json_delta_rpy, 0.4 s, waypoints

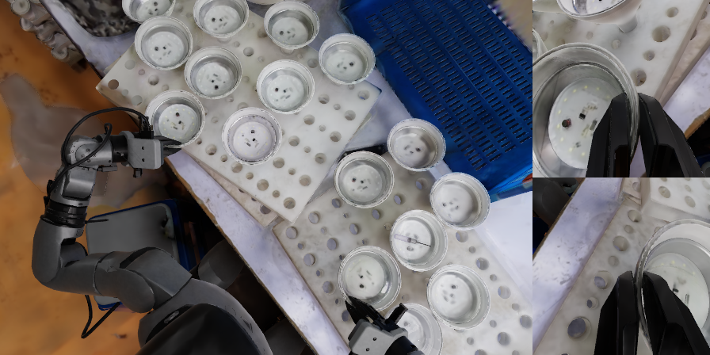R 214 -103 115, -1 81 -59, 89 27 36, 7. L 146 336 132, 73 -29 -62, -62 -67 -42, 7. Camera 132 43 849, 15 18 -97, 77 -64 0

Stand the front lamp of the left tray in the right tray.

{"right": {"position": {"x": 3.0, "y": 2.8, "z": -22.1}, "rotation": {"roll": -0.3, "pitch": -1.1, "yaw": 0.5}, "grip": 0.00}, "left": {"position": {"x": -10.4, "y": -42.1, "z": 50.9}, "rotation": {"roll": 0.4, "pitch": 3.3, "yaw": -9.4}, "grip": 0.00}}
